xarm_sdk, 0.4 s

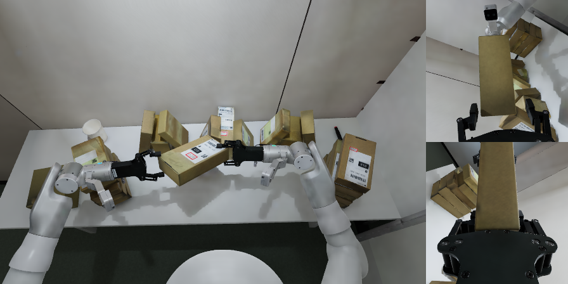R 470 8 323, 2 100 0, 48 -1 88, 48. L 415 205 350, 20 -97 -11, -48 0 -87, 70. Camera 105 -3 1030, 50 5 -87, 2 -100 -4
right.set_servo_cartesian([469.6, 8.4, 323.2, 89.8, -28.5, 178.7])
right.set_gripper_position(573)
left.set_servo_cartesian([415.0, 205.2, 350.0, -97.4, -28.1, -164.8])
left.set_gripper_position(846)

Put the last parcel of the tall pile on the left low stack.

right.set_servo_cartesian([469.8, 8.2, 323.2, 89.8, -28.5, 178.7])
right.set_gripper_position(41)
left.set_servo_cartesian([417.4, 190.0, 350.1, -97.3, -27.8, -165.0])
left.set_gripper_position(850)
